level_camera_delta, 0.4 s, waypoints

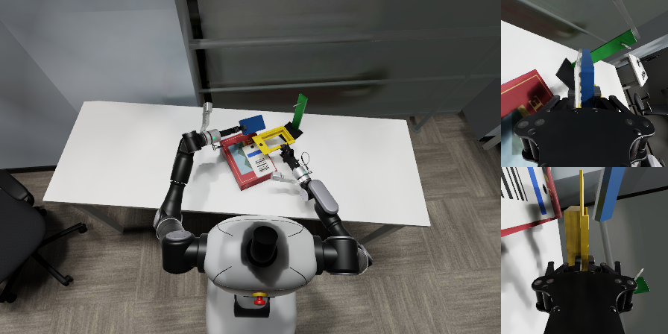R 175 1139 688, -46 1 89, 17 -98 10, 9. L -15 1048 732, 78 34 53, 55 -78 -30, 19. Camera 1258, 2 89 45, 100 -2 0

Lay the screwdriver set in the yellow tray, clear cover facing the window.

R500500500500500500491 L580502486454481488481
